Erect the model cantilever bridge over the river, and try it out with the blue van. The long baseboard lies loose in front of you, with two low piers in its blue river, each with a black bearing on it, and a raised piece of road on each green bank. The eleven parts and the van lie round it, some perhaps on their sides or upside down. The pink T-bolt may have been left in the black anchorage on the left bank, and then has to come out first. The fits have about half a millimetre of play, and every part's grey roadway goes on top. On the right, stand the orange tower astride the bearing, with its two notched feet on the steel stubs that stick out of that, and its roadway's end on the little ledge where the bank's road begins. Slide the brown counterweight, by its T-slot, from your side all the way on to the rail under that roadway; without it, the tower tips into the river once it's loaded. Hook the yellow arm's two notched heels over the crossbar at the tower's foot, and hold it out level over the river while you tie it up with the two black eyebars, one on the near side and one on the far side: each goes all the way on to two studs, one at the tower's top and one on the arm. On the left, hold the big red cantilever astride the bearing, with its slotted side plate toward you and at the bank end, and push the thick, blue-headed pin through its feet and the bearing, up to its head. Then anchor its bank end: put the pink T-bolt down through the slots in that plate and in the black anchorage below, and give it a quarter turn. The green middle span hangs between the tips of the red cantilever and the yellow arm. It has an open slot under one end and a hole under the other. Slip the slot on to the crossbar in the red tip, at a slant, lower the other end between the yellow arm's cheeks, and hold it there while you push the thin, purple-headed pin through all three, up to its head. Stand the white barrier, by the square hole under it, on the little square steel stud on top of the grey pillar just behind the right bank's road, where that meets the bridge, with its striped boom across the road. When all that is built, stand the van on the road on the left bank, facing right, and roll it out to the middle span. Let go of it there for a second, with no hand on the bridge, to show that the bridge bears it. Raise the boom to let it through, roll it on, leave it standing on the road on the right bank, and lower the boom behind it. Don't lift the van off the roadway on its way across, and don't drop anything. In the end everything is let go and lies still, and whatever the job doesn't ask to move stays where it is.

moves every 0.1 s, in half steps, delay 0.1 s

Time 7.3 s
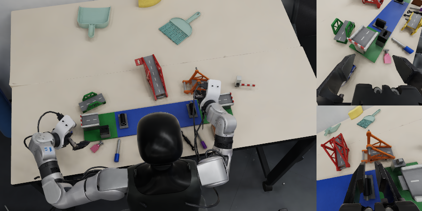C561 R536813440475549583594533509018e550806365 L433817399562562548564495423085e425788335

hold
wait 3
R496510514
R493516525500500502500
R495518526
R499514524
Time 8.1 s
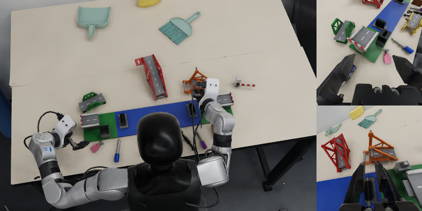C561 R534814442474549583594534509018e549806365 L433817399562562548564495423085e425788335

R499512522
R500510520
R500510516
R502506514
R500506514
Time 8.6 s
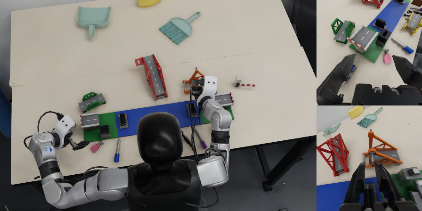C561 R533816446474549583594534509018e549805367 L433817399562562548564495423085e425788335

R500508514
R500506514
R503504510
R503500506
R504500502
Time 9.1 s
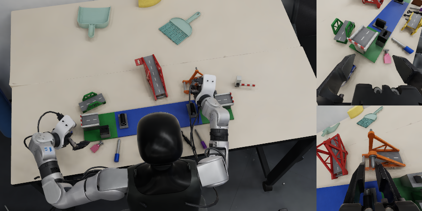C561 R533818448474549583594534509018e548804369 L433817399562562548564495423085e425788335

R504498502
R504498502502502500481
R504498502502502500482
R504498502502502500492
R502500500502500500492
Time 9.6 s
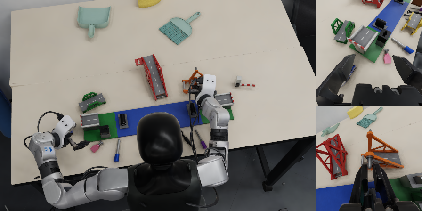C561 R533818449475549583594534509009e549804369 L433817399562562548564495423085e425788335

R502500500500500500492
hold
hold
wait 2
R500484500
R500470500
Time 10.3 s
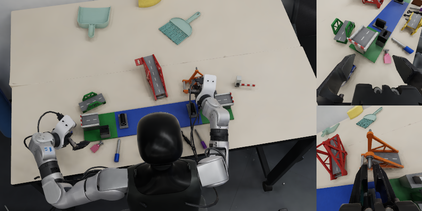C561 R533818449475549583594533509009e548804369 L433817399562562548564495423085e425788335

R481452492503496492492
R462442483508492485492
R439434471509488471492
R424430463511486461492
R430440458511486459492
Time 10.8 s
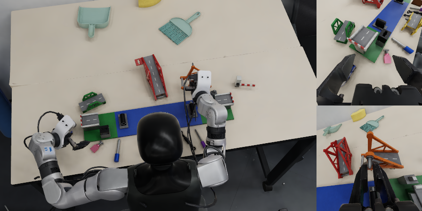C561 R528807446479549585597521512009e545803372 L433817399562562548564495423085e425788335

R445456455508488463492
R465476458505492470492
R472484461505494476492
R479494457504492480492
R480500451506490483492
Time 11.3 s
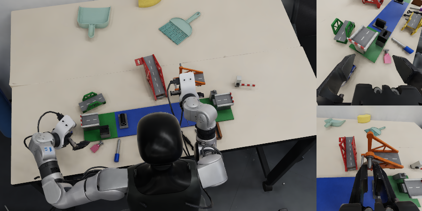C561 R520798439487548587599496517009e539802374 L433817399562562548564495423085e425788335

R494512445506488487492
R507518442505490489492
R525522457506492497492
R532522471505492505492e595504443
R545520477506496515492e601496427
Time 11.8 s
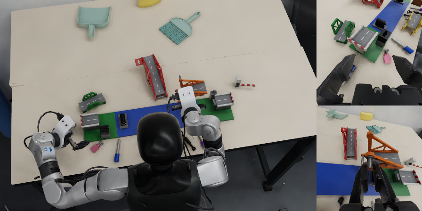C561 R523803428487547588596485522009e548805366 L433817399562562548564495423085e425788335

R545518477505500523492
R534512468507502527492
R534502468507506523492
R520494480508504515492
R513488495507504507492
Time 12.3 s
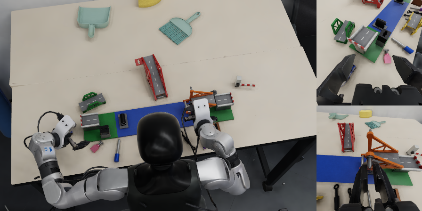C561 R531808420480544588597498523009e562805350 L433817399562562548564495423085e425788335

R510492503504504502492
R508498501
R508500499
R506502499
R504502498
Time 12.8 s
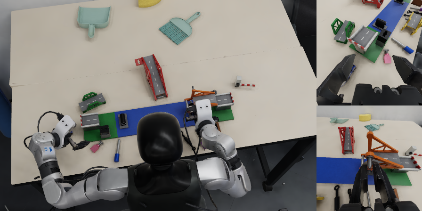C561 R532807421480541589598499522009e563805348 L433817399562562548564495423085e425788335

hold
hold
hold
hold
hold
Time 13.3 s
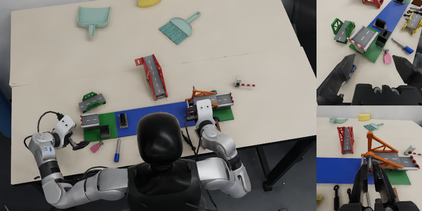C561 R532807420481541589598500521009e563805347 L433817399562562548564495423085e425788335

hold
R498512500
R498522498502500498492
R500518500
R502512504
R499508506
R501510506
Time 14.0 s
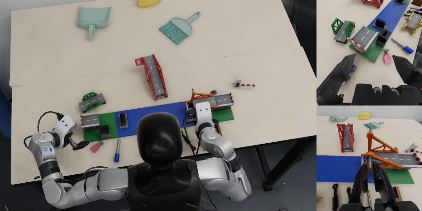C561 R532810420481541589598500521009e563805345 L433817399562562548564495423085e425788335

R501508508
R501504508
R499502508498500500492e509494511
R499504508492500497492e507492527
R497506510484500498492
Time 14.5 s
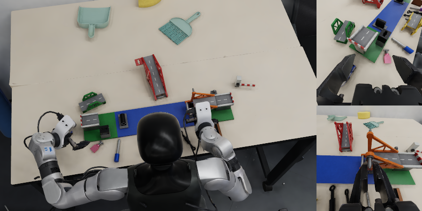C561 R532811421481542589598499521009e563805346 L433817399562562548564495423085e425788335

R497508510480500498492
R499508508480500498492
R502510504486500498492
R500512502490500499492
R500510502
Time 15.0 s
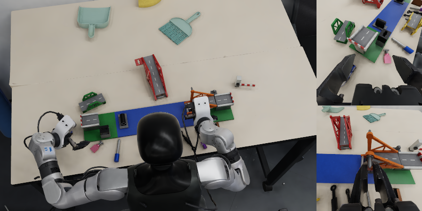C561 R532812423482552584598500521009e562805353 L433817399562562548564495423085e425788335

R500508500
R500504500
R500504500
R500504500
R500504500
R500504500
R500504500
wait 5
R500504500498500500514
R500504500498500500510
R500502500500500500507
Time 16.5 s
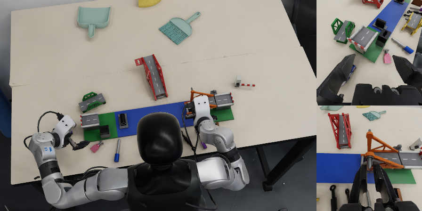C561 R532814423483553583598500521015e562805354 L433817399562562548564495423085e425788335

hold
hold
hold
hold
hold
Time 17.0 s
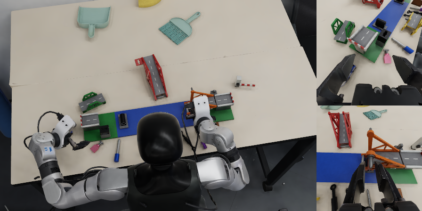C561 R531814423482554582598500521018e562805353 L433817399562562548564495423085e425788335

R504492486
R505484474
R507476461
R505472454
R510488463500498502521
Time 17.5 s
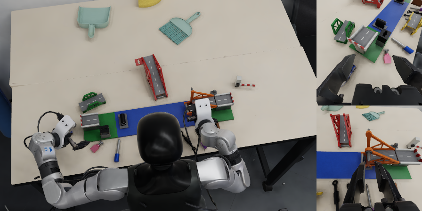C561 R533811419484553583598499520018e563804351 L433817399562562548564495423085e425788335

R513506475504498500521e515494455
R524520483506500501512
R536520484510502499500
R543520473510502501500
R552520466508502499500
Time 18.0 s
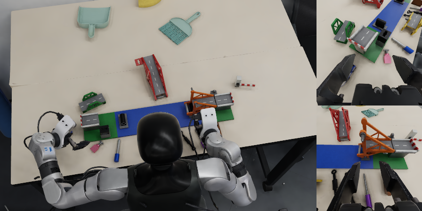C561 R538815411482552583598501520039e566802338 L433817399562562548564495423085e425788335

R556518454506500499500
R561514447504500498500
R559520442e501438409
R557524444502502498500e493442425
R543528457506502499500
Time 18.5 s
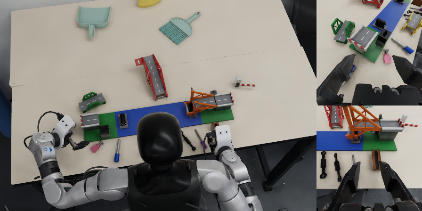C561 R550822398483553583598502519039e567793317 L433817399562562548564495423085e425788335

R530530469508502499500
R516522484506502499500
R507514489
R503506492
R503506492
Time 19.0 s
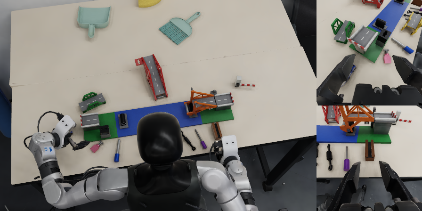C561 R554825394484549586598500519039e564789310 L433817399562562548564495423085e425788335

R505506493
R505506493
R503504494
hold
hold
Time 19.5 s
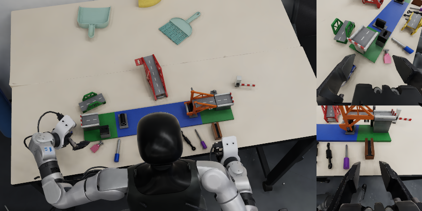C561 R554826393484550585598501518039e564789310 L433817399562562548564495423085e425788335

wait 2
R498508516
R497516528
R497520524500500500500
R500522516
R498516516
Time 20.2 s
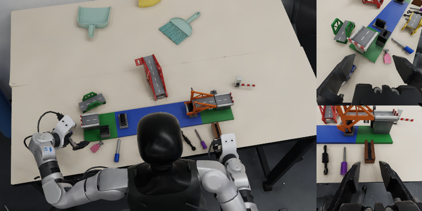C561 R554828397484549586598501518039e564792313 L433817399562562548564495423085e425788335

R498512518
R498514516
R499512512
R499510512
R499510512
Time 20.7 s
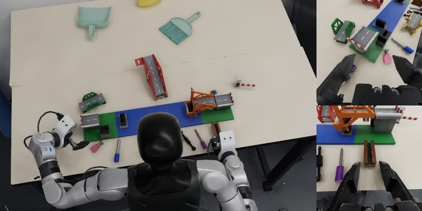C561 R553830401484549586598501518039e564795316 L433817399562562548564495423085e425788335

R498510514
R499508508
R500504502
hold
hold
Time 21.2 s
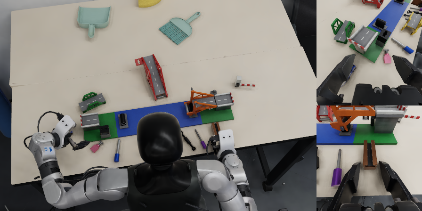C561 R553831402484549586598501518039e564796318 L433817399562562548564495423085e425788335

R500502502500500500472
R500500502500500500472
R500500502500500500483
R500500500500500500488
R500500500500500500488
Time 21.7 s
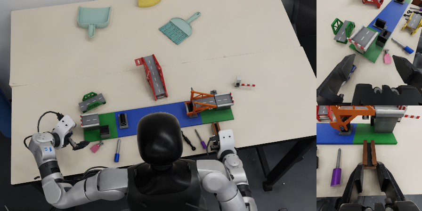C561 R553831402484549586598501518024e565796318 L433817399562562548564495423085e425788335

R500500500500500500488
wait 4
R500486500
R500472500
R497462490
R496452479
R487454511
R481460546506500501490
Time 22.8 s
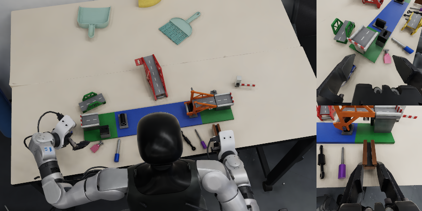C561 R553828399485552584598500517024e566794317 L433817399562562548564495423085e425788335

R480476566
R485494559
R494504534
R498504514
R500496502
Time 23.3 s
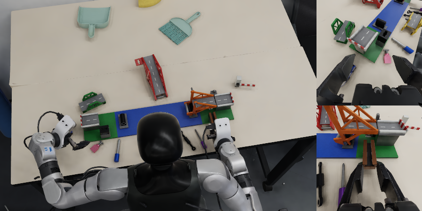C561 R550825409485551585598499517024e567799327 L433817399562562548564495423085e425788335

R498490504
R497488506
R497488506
R497488506
R497490506
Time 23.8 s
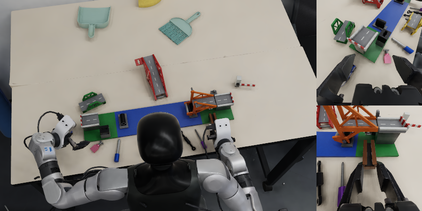C561 R550826409485552584598500517024e568799327 L433817399562562548564495423085e425788335

R500492504
R500494502
hold
hold
hold
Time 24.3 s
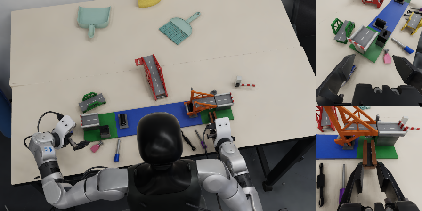C561 R550825410485550585598500517024e568799327 L433817399562562548564495423085e425788335

hold
R499502508
R498500516502500500490
R498502516
R499508508
R499508506
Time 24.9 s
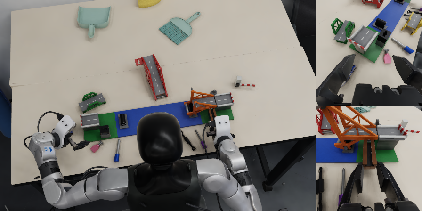C561 R550824412485549586598500517024e568799329 L433817399562562548564495423085e425788335

R499506506
R500508504
R500506504
R497504506
R497504510
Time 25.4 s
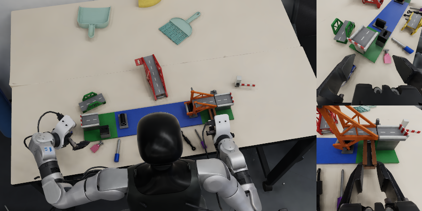C561 R550824413485549586598500517024e568800330 L433817399562562548564495423085e425788335

R496502514
R497504508
R500504504
hold
hold
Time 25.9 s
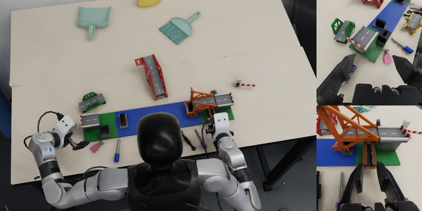C561 R549824415485549586598500517024e567801332 L433817399562562548564495423085e425788335

hold
hold
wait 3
R499502510
R497500522
R497500530
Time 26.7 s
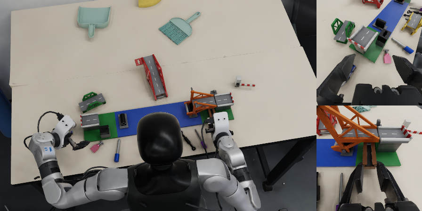C561 R549824416485549586598500518024e567801333 L433817399562562548564495423085e425788335

R497502528496500500490
R498504516
R498504514
R498504514
R498500518
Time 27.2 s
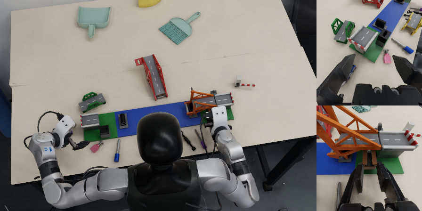C561 R548824421485550585598500518024e567802339 L433817399562562548564495423085e425788335

R499502512
R499502510
R499500510
R499500512
R499500512
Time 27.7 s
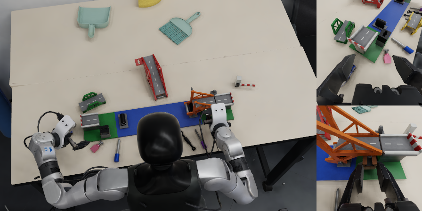C561 R548824424484551585598500518024e567803342 L433817399562562548564495423085e425788335

R499500508
R502500504
hold
hold
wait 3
R500500502498502498516 L507492475500500504482
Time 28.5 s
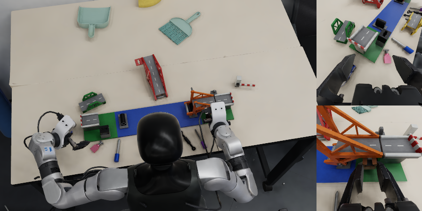C561 R547825425484551585598500518024e567803343 L433817399562562548564495423085e425788335

R500500502498502498516 L514484449499500508482
R500502500498500500512 L532472437503502510490
R500510496 L547460445509506509500
R502500484 L572462454509510505500e509480437
R507490473 L589468460510512501500e512486447
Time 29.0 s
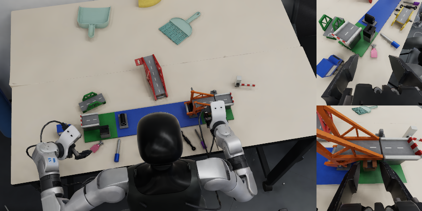C561 R547824425485550585598500518039e567803344 L437816388559566545563496423068e426786323

R507476461 L613478477511518495500
R507468457 L628488491511520489500
R500458464502496504489 L626506507508526485500
R493450473503492512489 L621518516504528482500
R477464471495486511493 L598528520498534484500
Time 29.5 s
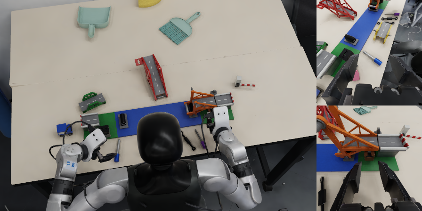C561 R548819417483551584598502519032e569801337 L462811385569559542551502414068e428787320

R464486462485482508500 L581536515493540487500
R436512446474472497500 L553544510492544497500
R417530434469464490500 L538548504492546501500
R400536426472460485500 L523552497493536507500
R396540423474462481500 L513554493495526511500
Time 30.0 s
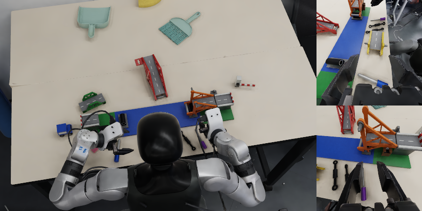C561 R537817408469560573593506535028e571799339 L476817390581555519523500403068e427792336

R401538432482468482500 L505538491497514510500
R407538437486470484500e480516534 L503518494499508506500
R428542447491480491500e487510511 L504506496
R442542459492486497500 L504502498
R468526478
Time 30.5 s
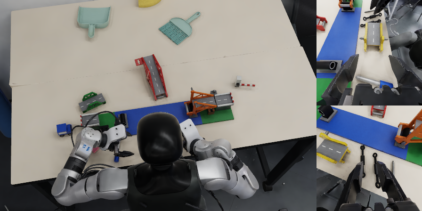C561 R518824396462571560584500554028e567802346 L477822389579560511514500401068e428793339

R485512492
R496506496
R498504498
R498504498
R496504498
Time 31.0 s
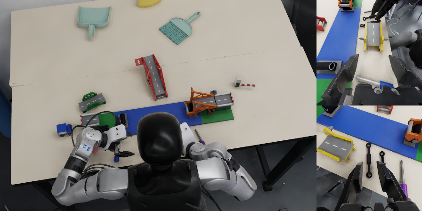C561 R515826395461571559584501555028e566803345 L477822389580560511514500401068e428793339

hold
hold
hold
hold
R497508508
R494514513
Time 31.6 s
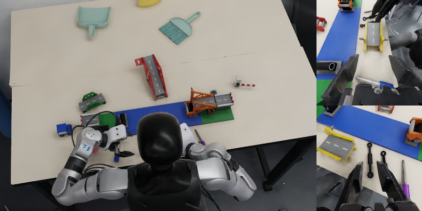C561 R515827395461571558583501555028e566803345 L478822389580560511514500401068e428794339

R492516517
R494514515
R495510511
R495508509
R493508511
